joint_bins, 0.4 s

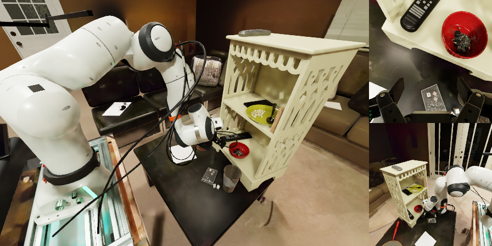R joints 25 68 -27 -108 -33 203 39, 637 41 182, 46 -5 -89, 21 -96 16, 88. Camera 138 -423 832, 41 70 -59, 85 -52 -2

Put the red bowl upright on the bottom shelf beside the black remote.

128 128 128 129 128 128 128 255
